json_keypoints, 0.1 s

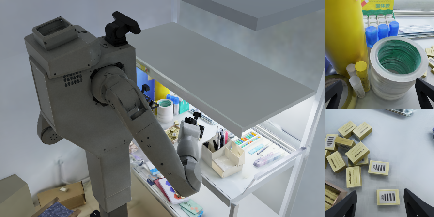R 526 -53 49, 56 39 -73, 55 -83 -2, 58. L 435 243 128, 92 -1 -39, 0 -100 1, 89. Camera -546 -1255 1308, 47 68 -56, 82 -58 0
{"right": {"points": [458.6, -100.5, 135.9, 504.9, -21.2, 49.5, 547.7, -85.8, 47.8]}, "left": {"points": [325.0, 244.5, 175.9, 435.1, 188.7, 129.3, 435.5, 298.1, 127.6]}}

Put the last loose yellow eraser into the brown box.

{"right": {"points": [465.7, -107.2, 133.2, 510.4, -27.5, 46.2, 554.6, -91.8, 45.0]}, "left": {"points": [325.0, 244.6, 175.9, 435.0, 189.0, 129.3, 435.5, 298.1, 127.7]}}
